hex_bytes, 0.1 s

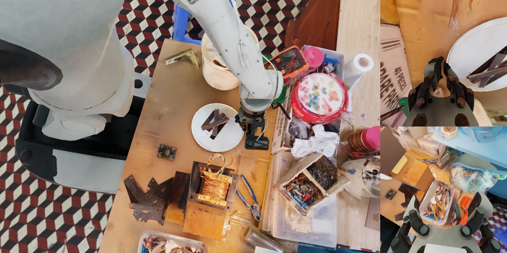R -36 626 -217, 80 57 18, 22 0 -98, 121. L 195 829 214, 6 97 -24, -100 7 6, 0. Camera 848, 0 97 26, 100 0 0

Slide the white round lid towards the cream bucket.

8008008008008008000007FA8547F97A47F97F3FFF
